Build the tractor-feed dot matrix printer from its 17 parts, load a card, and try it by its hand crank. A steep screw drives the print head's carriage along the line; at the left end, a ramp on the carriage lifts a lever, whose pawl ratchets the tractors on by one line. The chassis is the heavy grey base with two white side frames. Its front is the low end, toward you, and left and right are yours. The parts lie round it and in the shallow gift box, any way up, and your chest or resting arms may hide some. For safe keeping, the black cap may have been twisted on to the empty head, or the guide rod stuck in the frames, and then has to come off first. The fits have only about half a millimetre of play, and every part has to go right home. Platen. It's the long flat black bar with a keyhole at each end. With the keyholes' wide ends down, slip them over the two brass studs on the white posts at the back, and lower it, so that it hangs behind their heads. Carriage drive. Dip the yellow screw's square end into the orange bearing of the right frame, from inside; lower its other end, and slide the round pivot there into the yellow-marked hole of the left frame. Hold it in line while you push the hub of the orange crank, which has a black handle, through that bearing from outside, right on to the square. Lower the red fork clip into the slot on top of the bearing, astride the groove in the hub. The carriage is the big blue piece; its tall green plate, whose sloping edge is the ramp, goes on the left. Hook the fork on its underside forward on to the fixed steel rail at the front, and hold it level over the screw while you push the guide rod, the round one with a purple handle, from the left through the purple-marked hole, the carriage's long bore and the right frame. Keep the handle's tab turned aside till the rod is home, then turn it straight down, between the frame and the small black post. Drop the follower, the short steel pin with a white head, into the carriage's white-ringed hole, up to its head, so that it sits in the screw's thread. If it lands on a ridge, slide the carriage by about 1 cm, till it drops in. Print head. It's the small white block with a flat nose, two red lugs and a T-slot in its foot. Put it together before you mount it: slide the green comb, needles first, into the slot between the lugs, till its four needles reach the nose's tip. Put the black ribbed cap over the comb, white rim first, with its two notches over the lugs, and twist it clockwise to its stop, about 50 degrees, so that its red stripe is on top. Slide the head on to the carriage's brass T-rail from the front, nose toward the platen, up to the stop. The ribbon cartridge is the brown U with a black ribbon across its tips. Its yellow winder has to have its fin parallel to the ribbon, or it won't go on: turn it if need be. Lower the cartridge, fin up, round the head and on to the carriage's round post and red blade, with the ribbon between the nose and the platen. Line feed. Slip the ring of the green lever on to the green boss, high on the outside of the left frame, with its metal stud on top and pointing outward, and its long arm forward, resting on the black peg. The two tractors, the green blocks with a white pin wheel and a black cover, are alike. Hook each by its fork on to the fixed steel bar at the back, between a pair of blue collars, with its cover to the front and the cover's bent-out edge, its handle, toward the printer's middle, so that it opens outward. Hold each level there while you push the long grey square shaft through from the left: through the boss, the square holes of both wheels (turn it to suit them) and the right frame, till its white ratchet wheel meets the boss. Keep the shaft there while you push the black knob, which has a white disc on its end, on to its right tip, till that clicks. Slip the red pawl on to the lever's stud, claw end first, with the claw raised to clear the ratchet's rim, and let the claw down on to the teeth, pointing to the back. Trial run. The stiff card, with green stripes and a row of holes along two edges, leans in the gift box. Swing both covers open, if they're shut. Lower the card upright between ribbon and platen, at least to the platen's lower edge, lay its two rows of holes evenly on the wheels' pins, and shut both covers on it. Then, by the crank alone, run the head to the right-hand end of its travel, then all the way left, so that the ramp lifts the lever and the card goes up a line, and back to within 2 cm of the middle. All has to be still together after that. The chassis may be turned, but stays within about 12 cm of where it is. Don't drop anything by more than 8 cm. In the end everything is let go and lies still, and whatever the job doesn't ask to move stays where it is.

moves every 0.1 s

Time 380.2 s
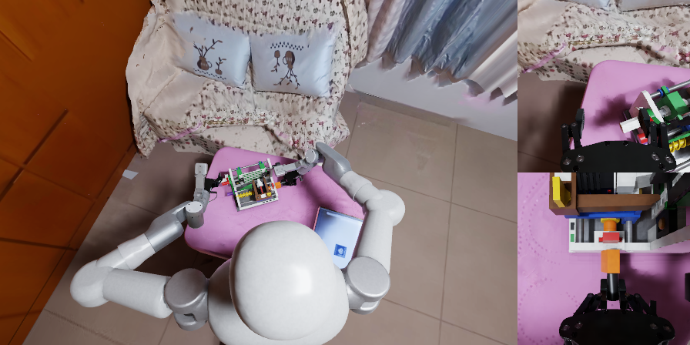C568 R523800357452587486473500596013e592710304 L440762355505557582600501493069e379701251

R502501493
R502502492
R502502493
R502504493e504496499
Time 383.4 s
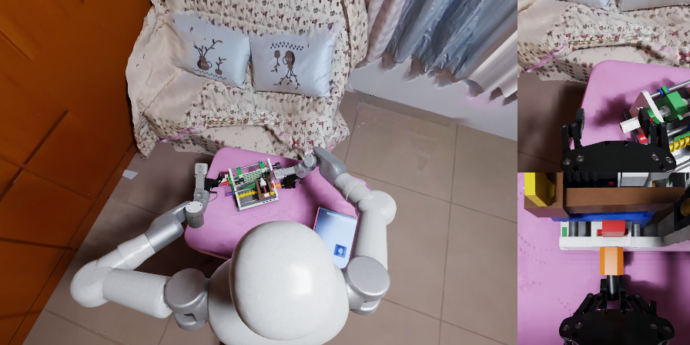C568 R523810357452587486473500596014e587714305 L440762355505557582600501493069e379701251

R502499492
R502497491
R502496492
R501494493
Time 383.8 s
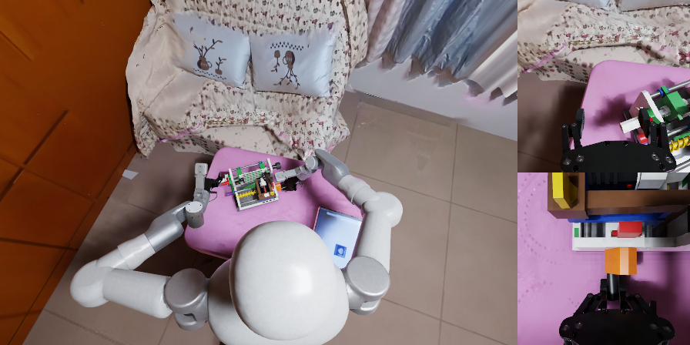C568 R524809354452587486473500596014e592713303 L440762355505557582600501493069e379701251

R501492495
R501491495
R500490498
R499490500
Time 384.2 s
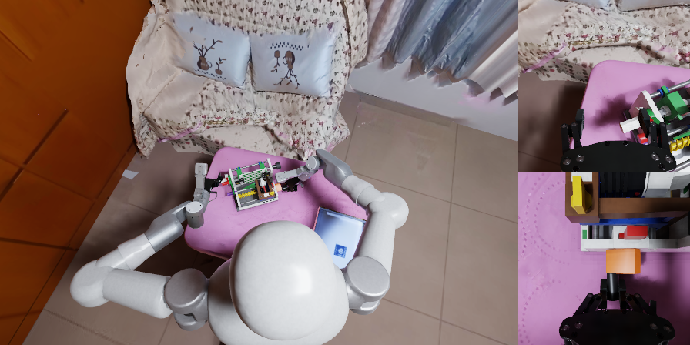C568 R525806352452587486473500596014e595711303 L440762355505557582600501493069e379701251

R499490501
R498490503
R498490505
R497490506
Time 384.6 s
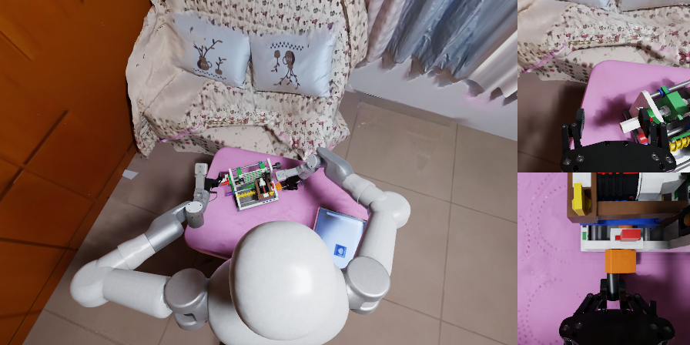C568 R524802353452587486473500596014e595710303 L440762355505557582600501493069e379701251

R496492508
R496495509
R496495510
R495498511
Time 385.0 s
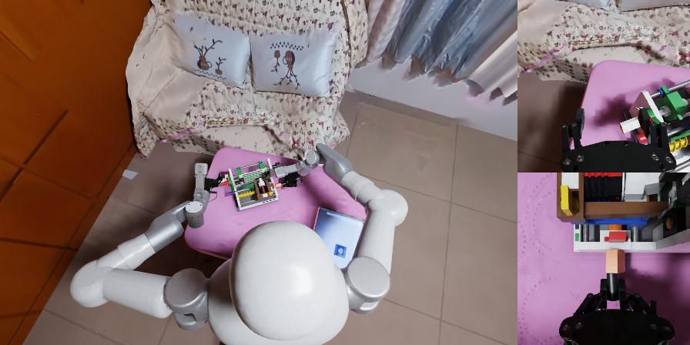C568 R524800356452587486473501596014e593709304 L440762355505557582600501493069e379701251

R495501511
R496502510
R496504508
R497506507
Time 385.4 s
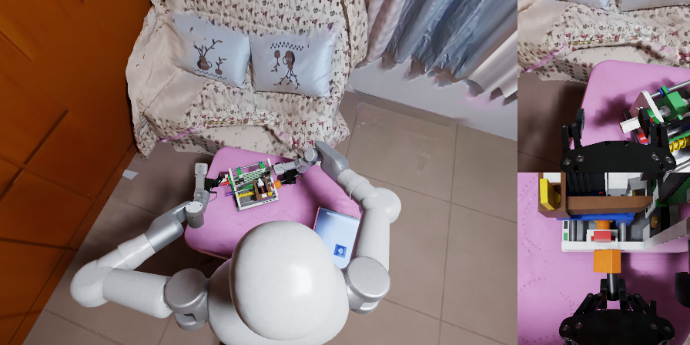C568 R522801360452587486473500596014e588710306 L440762355505557582600501493069e379701251

R497507507
R497508505
R498509503
R498510502
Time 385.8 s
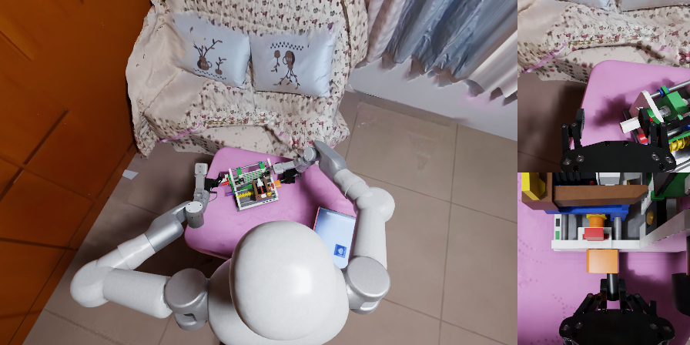C568 R522805362452587486473500596014e585712307 L440762355505557582600501493069e379701251

R499510499
R500510497
R500510496
R501509494
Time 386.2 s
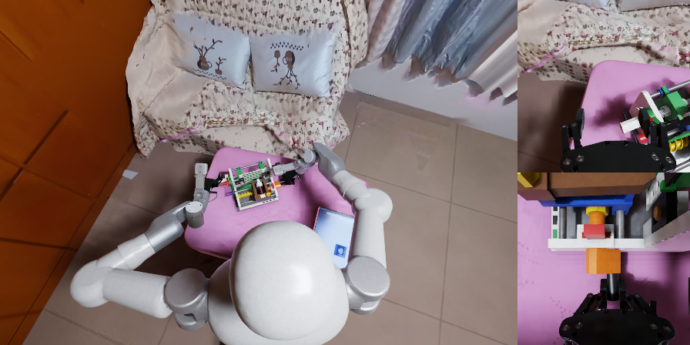C568 R522808361452587487473500596014e584714306 L440762355505557582600501493069e379701251

R502508492
R502507491
R503506489
R503503488
